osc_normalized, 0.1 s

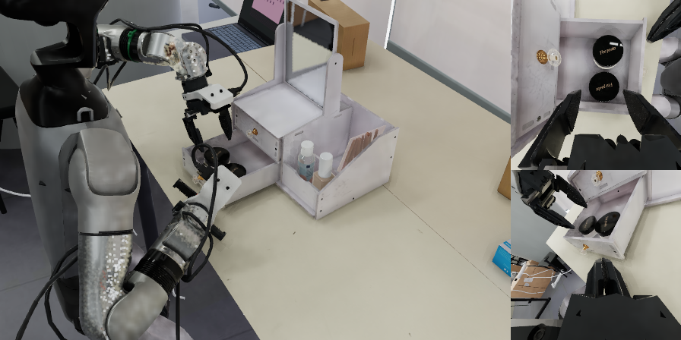R 183 -19 44, 53 74 -42, 50 -67 -56, 0. L 256 94 71, 8 -46 -88, -99 -15 -1, 59. Camera -95 -693 712, 38 67 -64, 87 -49 0

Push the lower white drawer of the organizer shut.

[0.045, 0.010, -0.008, -0.013, -0.010, -0.036, 1.00, -0.016, 0.124, 0.019, 0.032, -0.002, 0.013, -0.47]
